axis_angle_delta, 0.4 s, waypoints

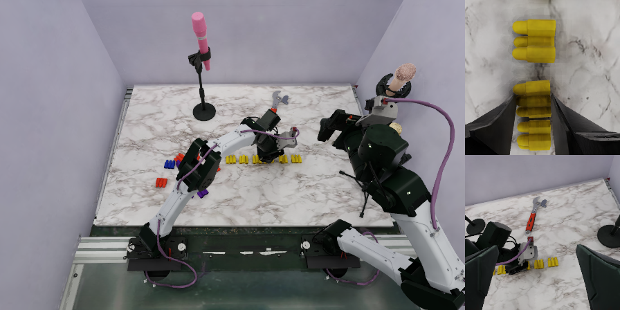R 242 -251 403, 99 -4 -15, -7 -98 -18, 87. L 357 -122 23, 1 -56 -83, -100 -3 0, 36. Camera -174 46 947, 51 -1 -86, -1 -100 0

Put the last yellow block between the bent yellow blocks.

right position: 0.0 0.0 0.0; rotation: 0.58 -0.75 -0.32 0.1
left position: 0.0 -0.2 0.1; rotation: -0.64 -0.51 -0.58 0.7; gripper: 2.1
